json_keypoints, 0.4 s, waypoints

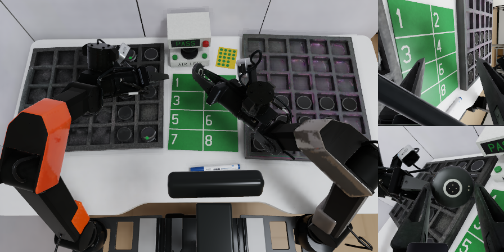R 378 -5 186, 71 70 -5, 53 -58 -61, 46. L 396 108 130, 36 -78 -50, -12 -58 81, 59. Camera 9 25 790, 35 1 -94, -2 -100 -2
{"right": {"points": [292.5, -88.8, 191.3, 360.5, 14.4, 205.8, 395.5, -24.0, 165.3]}, "left": {"points": [352.2, 201.8, 190.7, 390.8, 85.1, 162.0, 400.5, 130.5, 98.4]}}

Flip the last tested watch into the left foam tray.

{"right": {"points": [302.2, -81.6, 189.9, 363.2, 18.8, 226.2, 398.5, -5.2, 193.2]}, "left": {"points": [373.9, 183.7, 202.1, 414.1, 64.1, 212.1, 382.1, 74.2, 139.1]}}
